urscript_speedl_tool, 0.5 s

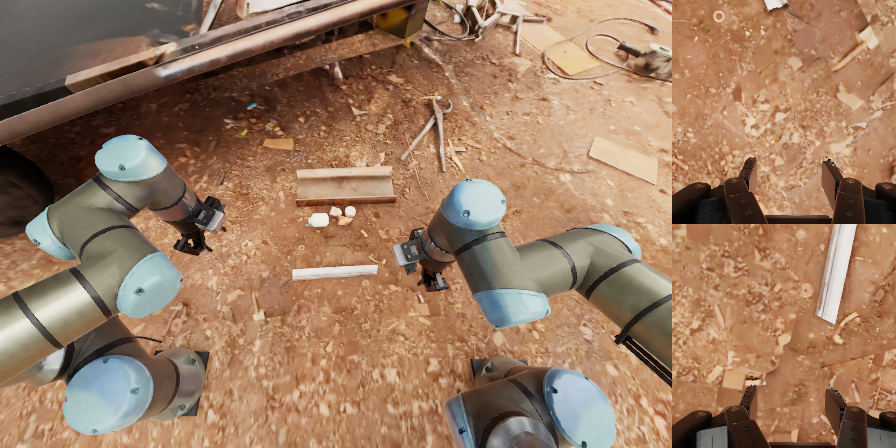R 195 628 184, 1 100 0, -23 0 97, 59. L -309 616 261, 0 100 0, -35 0 -93, 56. Camera 759, 0 90 44, 100 0 0

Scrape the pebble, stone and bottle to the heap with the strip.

speedl(in_tool([-0.023, -0.014, -0.014, 0.00, 0.01, -0.06]), a=5) # right
rq_move(84) # right
speedl(in_tool([0.000, 0.000, 0.000, 0.00, 0.00, 0.00]), a=5) # left
rq_move(91) # left
